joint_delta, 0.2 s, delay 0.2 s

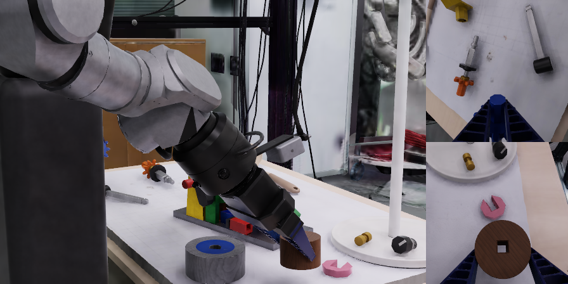R joints 26 -29 32 -115 33 40 -37, 240 -237 55, 70 -6 -71, 0 -100 8, 58. L joints 50 61 -11 -115 17 1 125, 148 364 100, 59 -23 -78, -80 -32 -51, 18. Camera -261 -909 385, 47 86 -21, 88 -48 0

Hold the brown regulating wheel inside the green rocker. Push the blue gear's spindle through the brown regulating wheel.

R493479514486498511473459 L526534529449535525465482
